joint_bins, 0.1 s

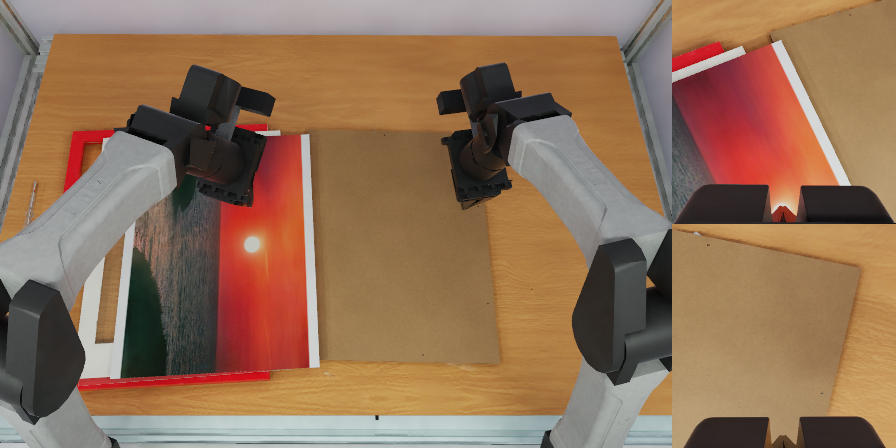R joints 13 116 94 -54 -1 3, 389 -209 71, 23 7 -97, 18 -98 -3, 0. L joints -21 109 89 -46 11 -2, 375 125 106, 31 -32 -90, -40 -90 18, 0. Camera 18 5 843, 40 -1 -92, 0 -100 2

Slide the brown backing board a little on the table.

127 130 121 139 126 127 0 121 136 140 125 124 129 0
